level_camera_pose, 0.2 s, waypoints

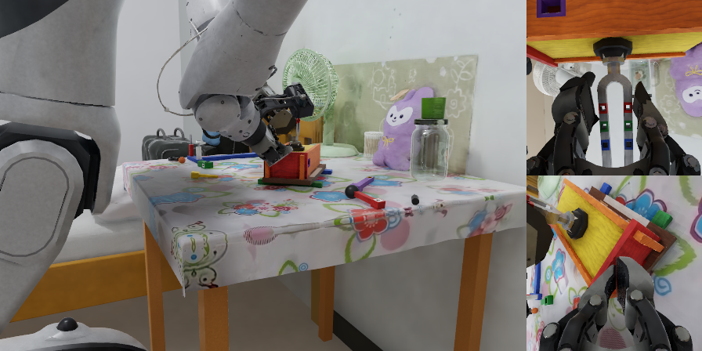R 40 135 864, 52 50 70, 35 62 -70, 0. L 64 83 967, 66 72 -20, 32 -3 95, 38. Camera 207, 0 20 98, 100 0 0
R510534466552550570535562430000 L516521492566572480532497595038

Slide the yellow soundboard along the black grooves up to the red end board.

R510534466551549570536562430000 L516521491566572480532497595029
